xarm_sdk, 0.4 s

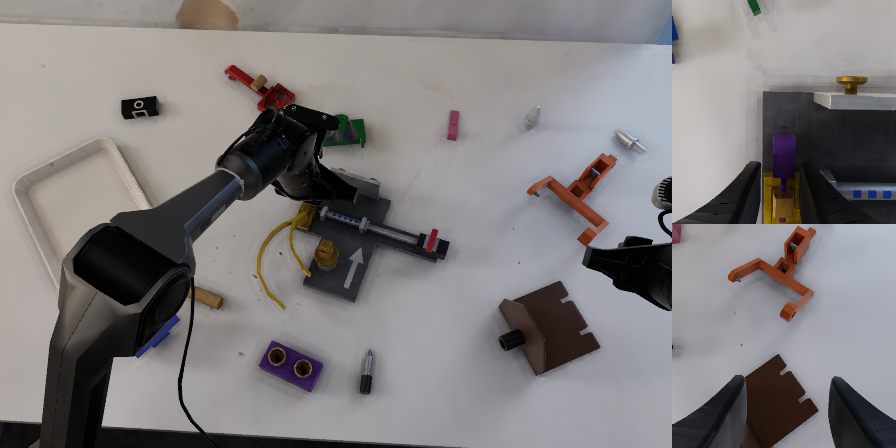R 264 -321 260, 57 -8 -82, -18 -98 -3, 43. L 439 69 46, 21 -6 -98, -29 -96 0, 21. Camera -1 -14 873, 43 4 -90, 6 -100 -2
right.set_servo_cartesian([263.6, -321.0, 259.7, -178.1, -34.9, -11.4])
right.set_gripper_position(369)
left.set_servo_cartesian([439.5, 69.3, 46.2, 179.9, -12.5, -16.8])
left.set_gripper_position(180)

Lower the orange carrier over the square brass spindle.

right.set_servo_cartesian([330.9, -333.5, 247.1, -176.2, -27.5, -21.4])
right.set_gripper_position(371)
left.set_servo_cartesian([437.1, 84.0, 90.8, 179.3, -14.5, -15.3])
left.set_gripper_position(176)
